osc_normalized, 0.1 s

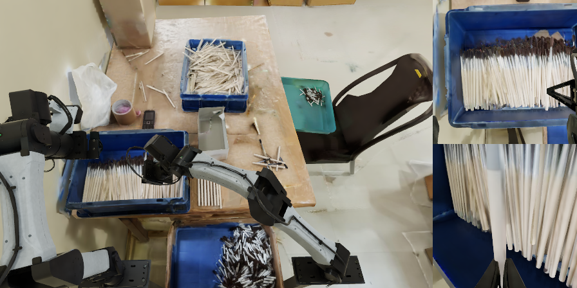R 280 256 128, 2 69 -72, 12 -72 -68, 6. L 270 376 355, 48 0 -88, 2 -100 1, 98. Camera -112 26 950, 55 -2 -84, -2 -100 1

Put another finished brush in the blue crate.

[0.000, 0.002, -0.073, -0.017, 0.009, 0.004, 0.96, 0.000, 0.000, 0.000, 0.000, 0.000, 0.000, -1.00]
